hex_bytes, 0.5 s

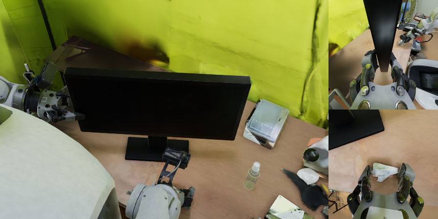R 36 846 428, 24 79 57, 93 0 -38, 82. L -225 678 585, 98 19 -5, -5 2 -100, 31. Camera 863, 0 76 66, 100 0 0

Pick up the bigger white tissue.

8008008008008008006C5800800800800800800CB8
